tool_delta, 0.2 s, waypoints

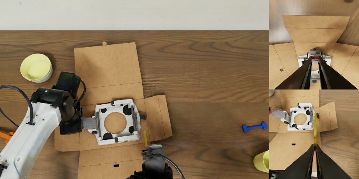R 44 692 33, -11 79 60, 99 5 11, 6. L -199 731 165, -1 100 1, -15 -1 99, 18. Camera 818, 0 93 37, 100 0 0

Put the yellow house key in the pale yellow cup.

R529521475491506487494 L500500500500500500482
